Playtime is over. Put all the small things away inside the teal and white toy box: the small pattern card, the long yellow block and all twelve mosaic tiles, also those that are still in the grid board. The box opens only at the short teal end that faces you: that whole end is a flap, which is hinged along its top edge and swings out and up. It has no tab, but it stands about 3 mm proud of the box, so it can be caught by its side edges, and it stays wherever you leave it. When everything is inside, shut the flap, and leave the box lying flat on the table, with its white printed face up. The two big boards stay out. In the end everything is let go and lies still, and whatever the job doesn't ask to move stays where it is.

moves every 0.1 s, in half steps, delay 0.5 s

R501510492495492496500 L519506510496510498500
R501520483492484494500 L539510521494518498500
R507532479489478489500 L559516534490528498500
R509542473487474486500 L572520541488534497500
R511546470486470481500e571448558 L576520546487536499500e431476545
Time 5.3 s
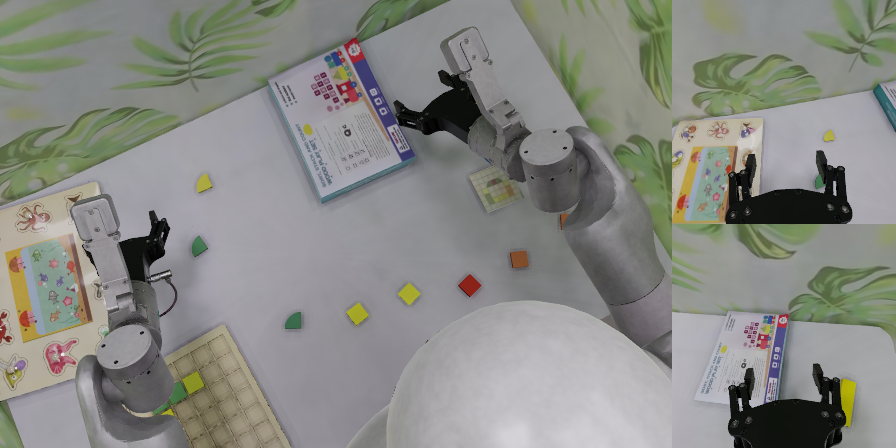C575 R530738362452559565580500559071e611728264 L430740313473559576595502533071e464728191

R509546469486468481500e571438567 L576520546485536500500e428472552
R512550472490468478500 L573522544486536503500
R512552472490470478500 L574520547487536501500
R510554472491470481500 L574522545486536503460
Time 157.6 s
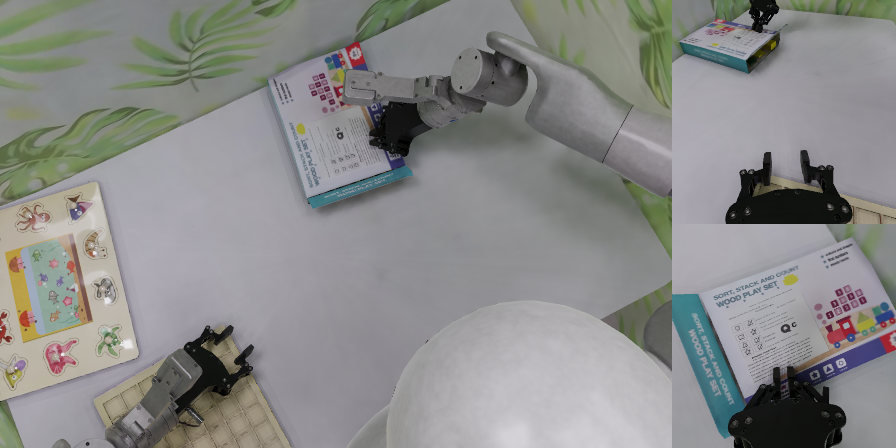C575 R516772357448586502501498600008e615699312 L464771276563544564571499430034e423684181

R505516487 L490514493501506498500e508524508
R505516487 L496512500
R505516487 L501508503
R505516487 L501506503
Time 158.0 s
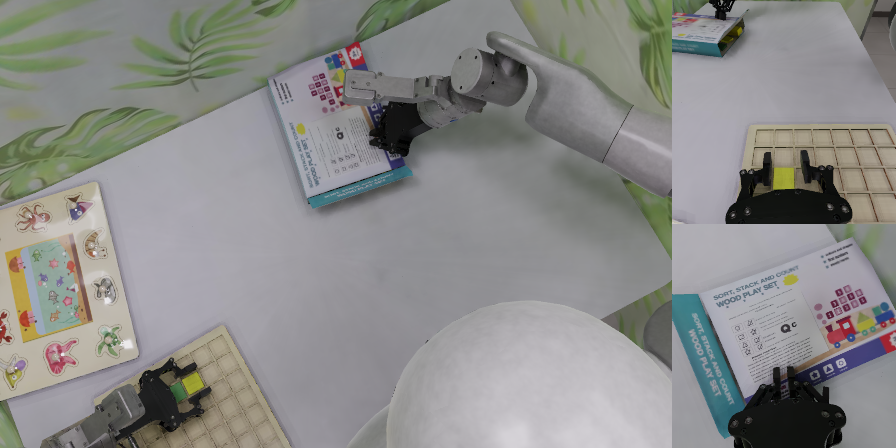C575 R516772357448586502501498600008e615699312 L451774263575545548554499416034e423686184

R505516487
R505516487
R505516487
R505516487
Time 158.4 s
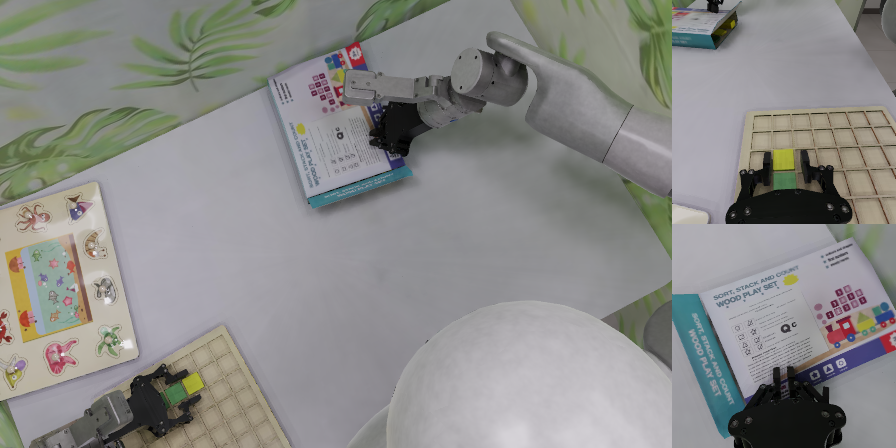C575 R516772357448586502501498600008e615699312 L448777262577545545551499414034e424690186

R505516487
R505516487
R505516487
R505516487
R506516485 L499498502
R505516487 L498496504
R505516487 L498498504
R505516487
R505516487
R505516487
R505516487
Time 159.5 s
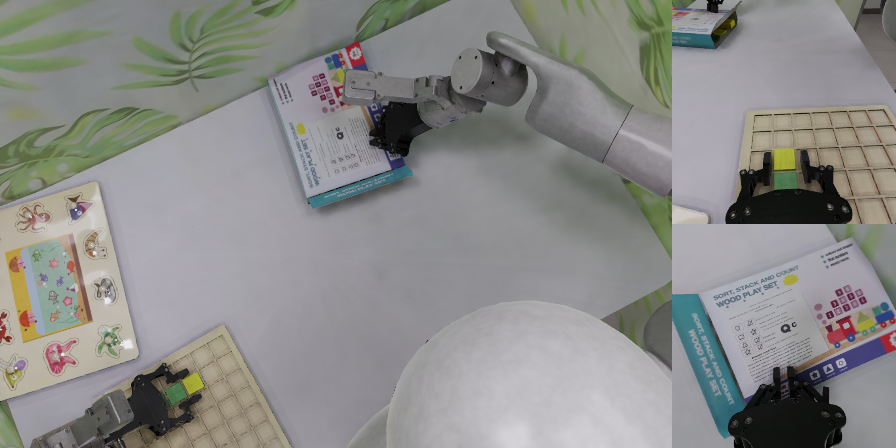C575 R516772357448586502501498600008e615699312 L448778262577545545551499414034e424691187

R505516487
R505516487
R505516487
R505516487 L500500500501500503491
R505516487 L500500500501500503491
R505516487 L501502498500500500493
R505516487 L502506496
R505516487 L501504498
R505516487
R505516487 L501502498500500500489
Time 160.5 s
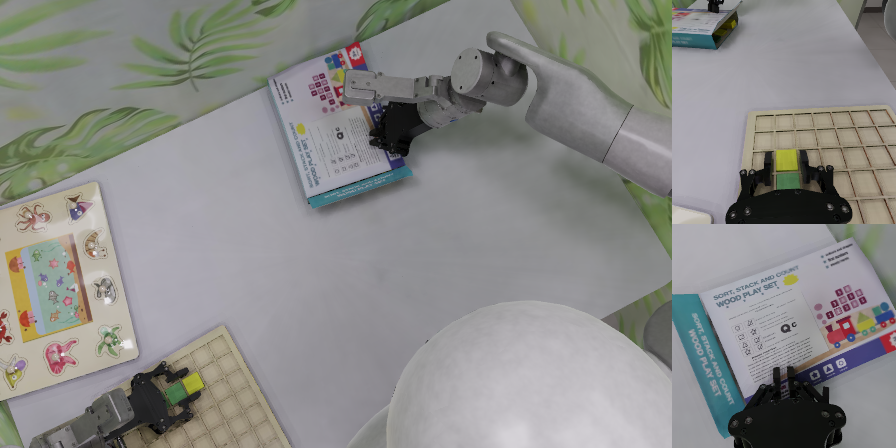C575 R516772357448586502501498600008e615699312 L448778263577545545551500414030e424691187

R505516487 L501502498500500500489
R505516487 L501502498500500500492
R505516487 L501502498500500500492
R505516487 L500502500500500500492
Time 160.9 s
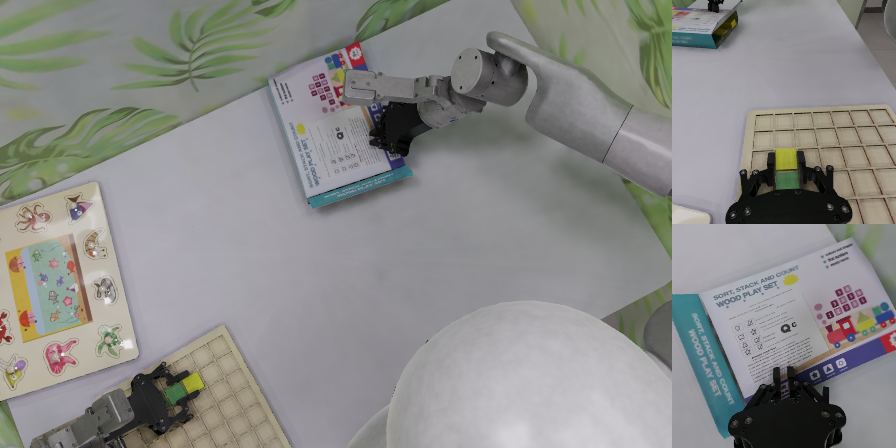C575 R516772357448586502501498600008e615699312 L448778262577545545551500414025e424691187

R505516487
R505516487
R505516487
R505516487
R505516487
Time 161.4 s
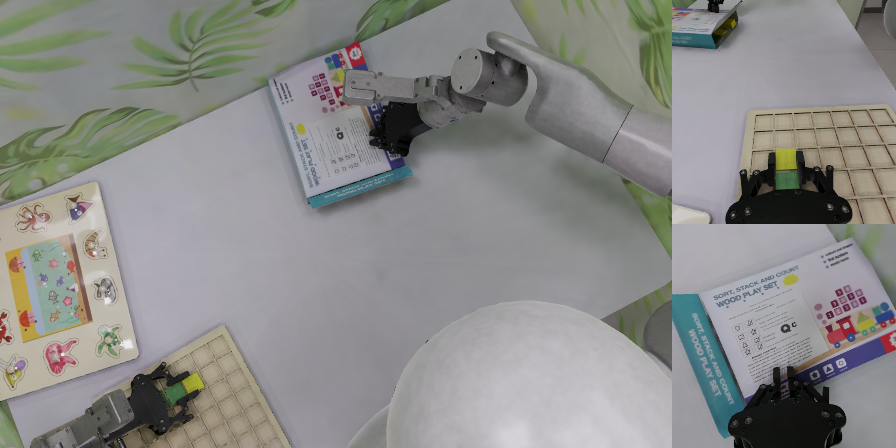C575 R516772357448586502501498600008e615699312 L448778262577545545551500414024e424691187

R505516487
R505516487
R505516487
R505516487 L500496500
R505516487 L502492501
R505516487 L502484501
R505516487 L500478500
R505516487 L513468516500490500490
R505516487 L527462533501480503490
R505516487 L548466546500472500490
R505516487 L560474554500466500490
R505516487 L568482555500466500490
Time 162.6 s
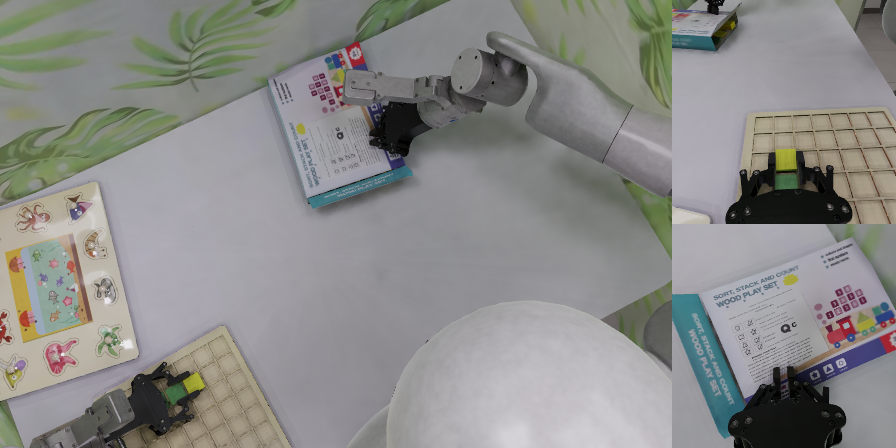C575 R516772357448586502501498600008e615699312 L448776262577545545551500414024e424689185

R505516487 L569486553499466497490
R505516487 L567490557499464497490
R505516487 L569492558501464498490
R505516487 L573494559501464498490
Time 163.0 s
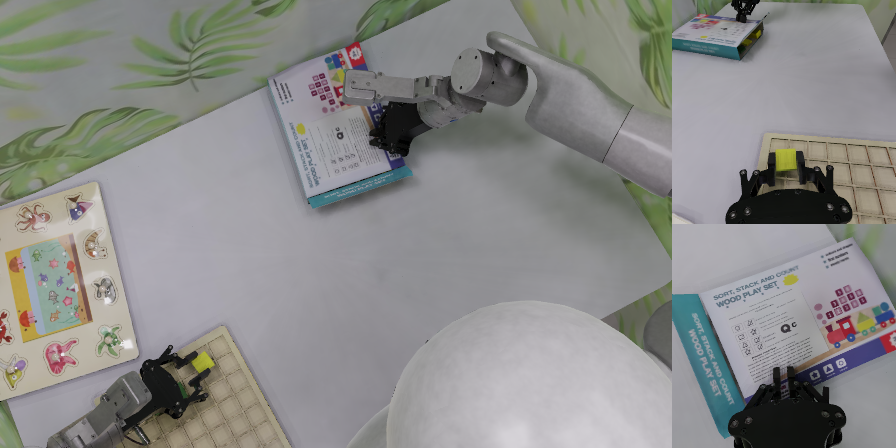C575 R516772357448586502501498600008e615699312 L454770271567546558565501424024e423683181

R505516487 L573496559501464498490
R505516487 L573496559502464496490
R505516487 L572498561502464496490
R505516487 L572502561502464496490
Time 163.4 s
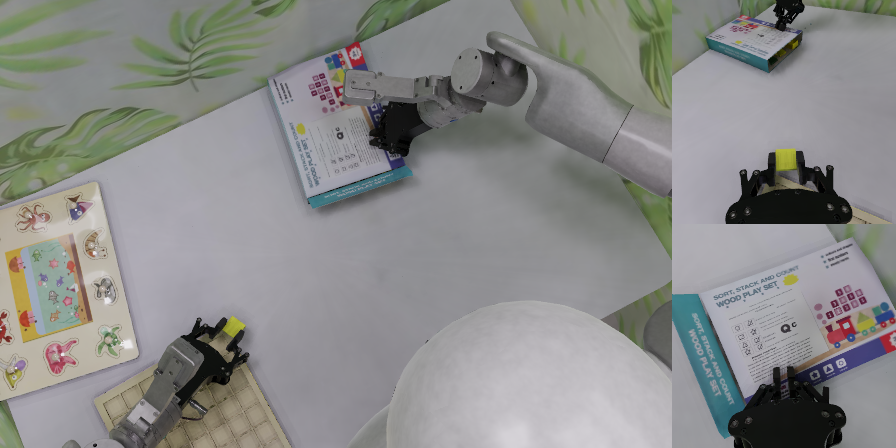C575 R516772357448586502501498600008e615699312 L465769283548547574584501445024e424683179

R505516487 L571504563502464496490
R505516487 L571508563500464496490
R506516485 L568512566499464497490
R505516487 L565514571501464498490e627596554
